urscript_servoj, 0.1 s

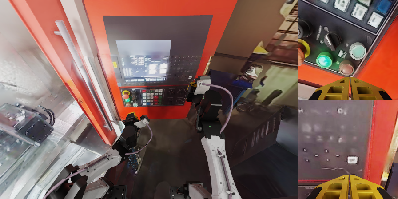R joints -1 69 76 -7 -5 -1, 403 -219 1512, 100 7 0, 7 -100 1, 0. L joints -36 72 33 38 -38 64, 363 94 1312, 100 5 -2, 0 -42 -91, 0. Camera -69 -20 1936, 66 2 -75, 2 -100 -1
servoj([-0.0205, 1.2098, 1.3316, -0.1253, -0.0801, -0.0127]) # right
rq_move(255) # right
servoj([-0.6202, 1.2631, 0.5745, 0.6554, -0.6669, 1.1136]) # left
rq_move(255) # left

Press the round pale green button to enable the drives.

servoj([-0.0447, 1.1399, 1.2629, -0.1383, -0.1110, -0.0108]) # right
servoj([-0.6194, 1.3283, 0.5872, 0.7038, -0.6796, 1.0439]) # left
